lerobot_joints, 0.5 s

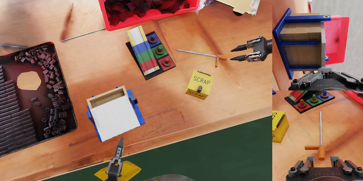R joints 24 27 -92 56 67 15 -55, 542 -407 42, 32 62 -71, 89 -46 0, 35. L joints 108 -68 -21 -119 -95 7 22, 327 94 107, 89 -47 -2, 1 -2 100, 1. Camera 210 80 837, 34 -9 -94, -27 -96 0
{"right_j1.pos": 23.7, "right_j2.pos": 26.7, "right_j3.pos": -92.4, "right_j4.pos": 56.4, "right_j5.pos": 66.6, "right_j6.pos": 15.0, "right_j7.pos": -55.4, "right_grip.pos": 34, "left_j1.pos": 108.0, "left_j2.pos": -67.8, "left_j3.pos": -21.4, "left_j4.pos": -119.3, "left_j5.pos": -94.8, "left_j6.pos": 7.3, "left_j7.pos": 22.1, "left_grip.pos": 1}

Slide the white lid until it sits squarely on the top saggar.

{"right_j1.pos": 23.7, "right_j2.pos": 26.7, "right_j3.pos": -92.4, "right_j4.pos": 56.4, "right_j5.pos": 66.6, "right_j6.pos": 15.0, "right_j7.pos": -55.4, "right_grip.pos": 35, "left_j1.pos": 104.7, "left_j2.pos": -67.8, "left_j3.pos": -21.8, "left_j4.pos": -118.9, "left_j5.pos": -96.3, "left_j6.pos": 8.1, "left_j7.pos": 19.6, "left_grip.pos": 2}
